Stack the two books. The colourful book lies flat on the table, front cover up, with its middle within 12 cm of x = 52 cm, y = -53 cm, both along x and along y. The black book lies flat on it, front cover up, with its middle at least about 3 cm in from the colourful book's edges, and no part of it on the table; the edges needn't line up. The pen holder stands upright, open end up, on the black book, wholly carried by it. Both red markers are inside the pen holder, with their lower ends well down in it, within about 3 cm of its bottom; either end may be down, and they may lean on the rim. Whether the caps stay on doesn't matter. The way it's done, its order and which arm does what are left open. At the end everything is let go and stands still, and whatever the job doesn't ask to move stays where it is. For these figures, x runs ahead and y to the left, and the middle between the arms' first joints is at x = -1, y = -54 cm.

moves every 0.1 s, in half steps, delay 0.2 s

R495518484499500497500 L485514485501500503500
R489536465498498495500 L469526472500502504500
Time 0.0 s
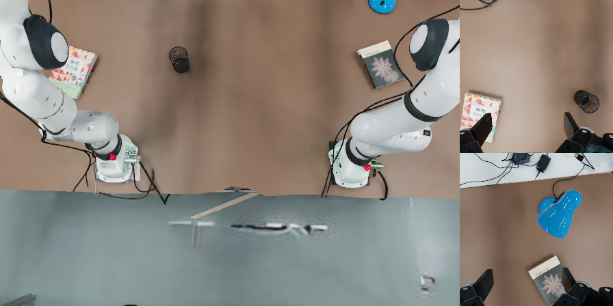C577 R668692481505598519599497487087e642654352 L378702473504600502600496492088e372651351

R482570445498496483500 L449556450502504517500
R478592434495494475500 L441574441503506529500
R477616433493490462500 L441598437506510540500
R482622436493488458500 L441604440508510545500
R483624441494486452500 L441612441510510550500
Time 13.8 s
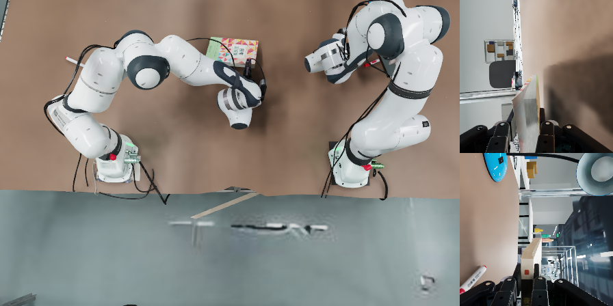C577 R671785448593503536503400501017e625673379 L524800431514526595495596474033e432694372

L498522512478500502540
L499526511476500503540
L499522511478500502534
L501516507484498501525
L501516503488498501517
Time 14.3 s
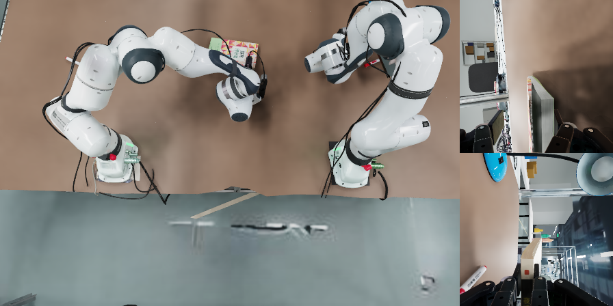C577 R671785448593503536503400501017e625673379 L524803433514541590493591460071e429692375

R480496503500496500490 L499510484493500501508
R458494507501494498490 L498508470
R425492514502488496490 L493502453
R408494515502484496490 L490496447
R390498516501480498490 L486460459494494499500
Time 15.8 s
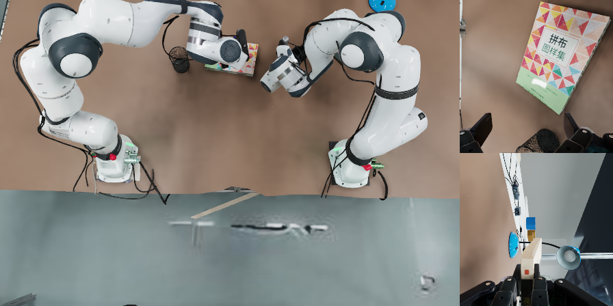C577 R596783455566500575499400500017e600679374 L483770431484587547526549417088e394658361

R370496497500476500490 L376508534456466477500
R372500493500476500490 L377522536461468475500
R372500493500478500490 L381530537466470475500
R371498491500478500490 L395546532476478481500
R370500485500476500490 L406552532483484484500
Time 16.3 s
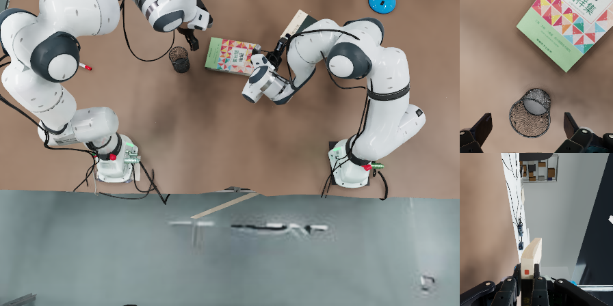C577 R561783453548500587500400501017e590684371 L449773440493600507558510419088e382653356

R372500482500476500490 L444550520493492492500
R372500482502476501490 L465544515
R372500482500478500490 L492522507
R371504479498476499490 L501506503
R373512476495476502490 L504498505
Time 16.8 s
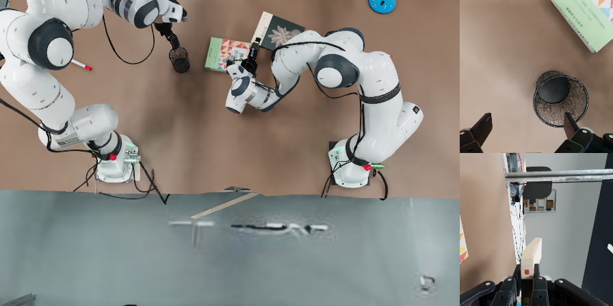C577 R527783448528500596499400500017e581690366 L433784445499600499563500422088e377654361

R375518472494476503490
R379528472489478503490
R382536471486478501490
R406546477479484500490
R429552485477488501490
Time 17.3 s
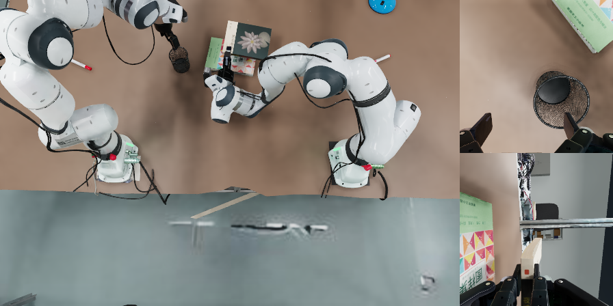C577 R494790439507509599500400509017e574698363 L433784445499600500563500422088e377654361

R461550493479494500490
R479542498484496501490
R493520501490498502490
R495504502
R500494504
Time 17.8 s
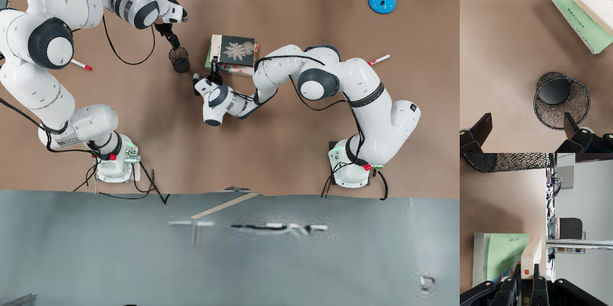C577 R484801436501524597500403524017e572704364 L433784445500600500563500423088e377654361

hold
hold
hold
hold
hold
hold
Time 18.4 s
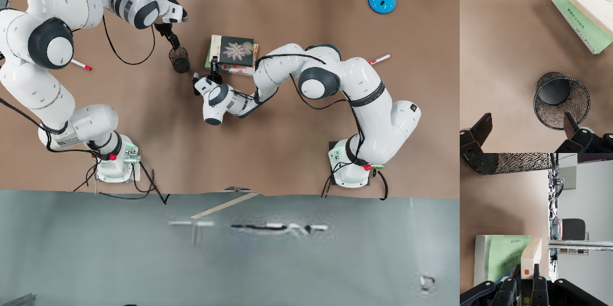C577 R484801437501525597500403525017e572703365 L433784445500600500563500423088e377655361

hold
R499498502496500500540 L508516498501500498461
R500496504491500500540 L516532495501500498461
R502492510482502500540 L514544496500500500464
R502494510478500499540 L504542500501500503473
R502494510478500499540 L498536504502500501482
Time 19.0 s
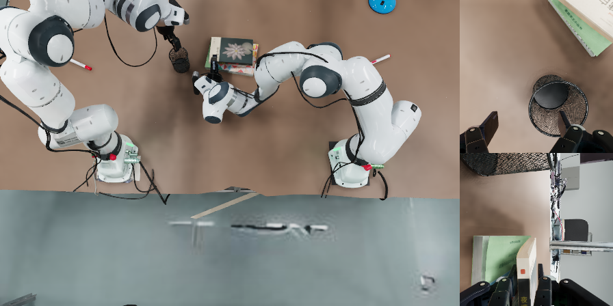C577 R484800438501530595500405530036e574701366 L436789444501600499564499423067e376656365

R502496508481500501540 L499536502502500501491
R501500503484500501533 L499532502
R499500502488500501524 L499528502
R501502485493500501514 L501514503
R499504468497500501506 L499504502
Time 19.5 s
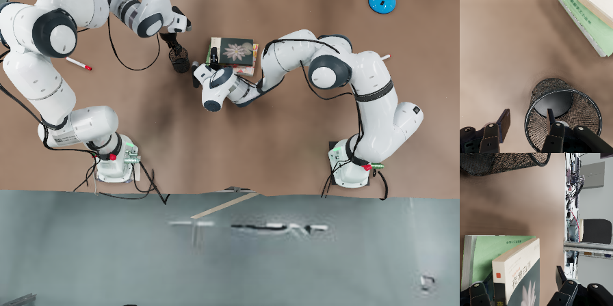C577 R484798440501544590500410544081e579696369 L436798444500600500564500423048e376660371

R498502452
R500496448
R509466444498504499500
R519440442496506498500
R550416436492520498500
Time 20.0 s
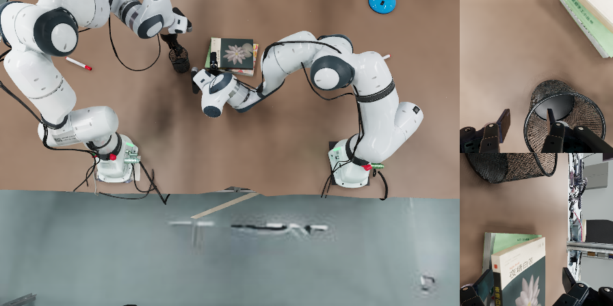C577 R484795429501545589500411545087e580691366 L436799444500600500564500423048e376660372

R577416432487530495500
R603428442482538495500
R617440454480540496500
R633458471479544498500
R634466474478546499500
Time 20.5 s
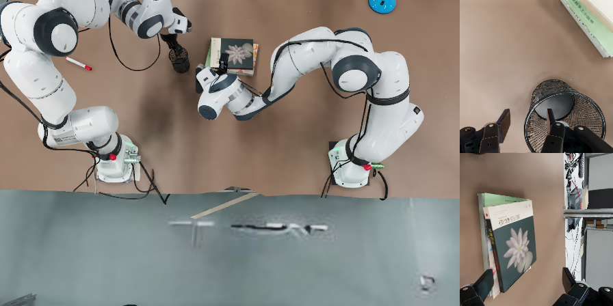C577 R505774415526554580511416553087e589675358 L436799444500600500564500423048e376660372

R637476480477548501500
R638480483476550503500
R636486491477552506500
R634490491476554507500
R629496496476554510500
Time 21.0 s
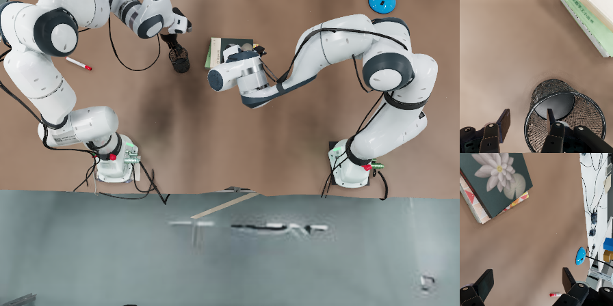C577 R542766411555567549538427557087e605662353 L436799444500600500564500423048e376660372

R625498498477554513500
R619502502481554515500
R616504503483554516500
R614508506483552518500
R613508508484554521500
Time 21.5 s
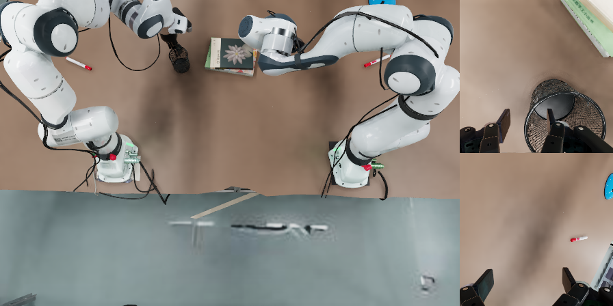C577 R576765411562578504570442541087e618654347 L436799444500600500564500423048e376660372

R610510511487554520500
R607512511489552521500
R607516516491552522500
R611514518492554523500
R609516521495554522500
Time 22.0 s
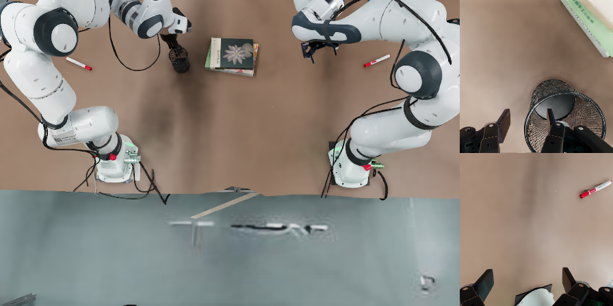C577 R607767414540586468591459504087e628651343 L436799444500600500564500423048e376660372

R607520525498554521500
R609522529499554522500
R610526531499554522500
R616528537502554522500
R616530541505554521500
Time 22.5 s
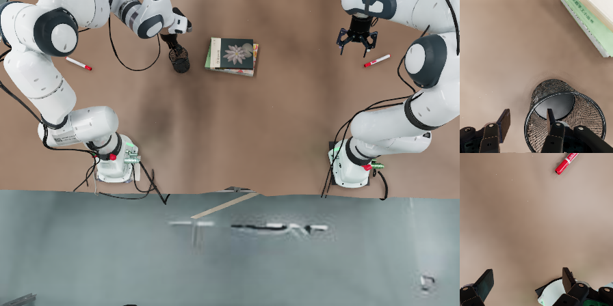C577 R639772420502589454587476458087e638652347 L436799444500600500564500423048e376660372

R618534547507552522500
R620538548506550519500
R617544553507548517500
R615546556508546515500
R612550562508538511500
